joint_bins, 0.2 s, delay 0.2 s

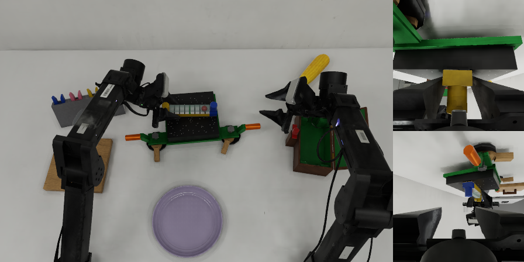R joints -5 109 90 -38 -58 -55, 457 -203 151, 35 83 -44, -92 39 0, 53. L joints -12 140 127 -61 49 70, 483 62 75, 1 -78 -63, 100 2 -1, 40. Camera -18 -20 885, 47 2 -88, 1 -100 -2

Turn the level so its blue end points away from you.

128 128 128 128 128 128 156 128 128 128 128 128 127 0
